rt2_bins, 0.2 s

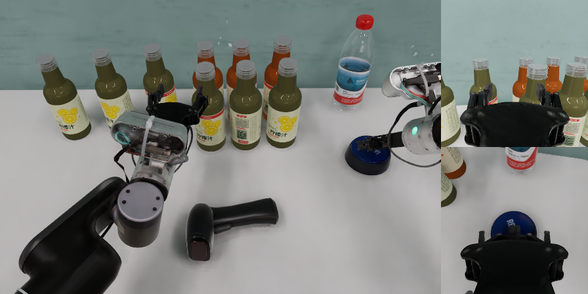R 586 -275 60, 64 7 -77, 11 -99 0, 0. L 633 94 171, 98 -19 2, -19 -98 0, 66. Camera 110 25 588, 68 0 -73, -4 -100 -4

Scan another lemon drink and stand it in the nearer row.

0 128 128 128 128 128 128 255 134 138 128 129 129 132 1
